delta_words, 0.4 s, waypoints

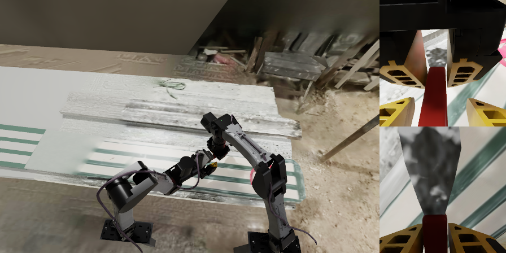R 139 845 417, 5 100 -1, 58 -4 -81, 20. L 112 850 393, 80 26 55, 57 0 -82, 46. Camera 951, 1 83 56, 100 -1 0

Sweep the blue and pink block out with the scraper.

R down 1 near 1 close 20 L right 2 down 3 away 5 ccw 1 close 45
